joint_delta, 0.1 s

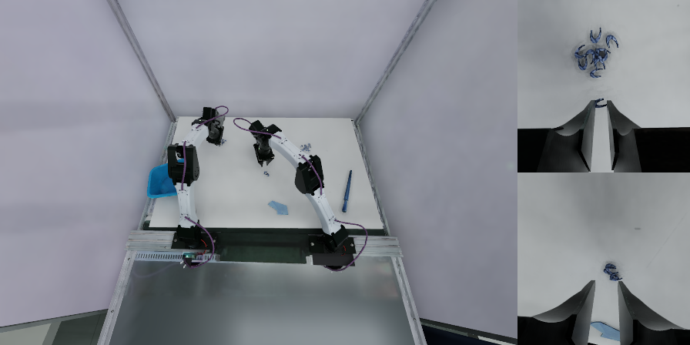R joints 38 143 137 -72 3 19, 392 3 61, 18 10 -98, 32 -95 -4, 29. L joints -5 128 107 -38 4 7, 523 262 55, 48 -11 -87, -22 -98 0, 18. Camera -161 13 952, 49 2 -87, 3 -100 0

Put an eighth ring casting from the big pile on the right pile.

R503500490503508501501 L503488496506500502482
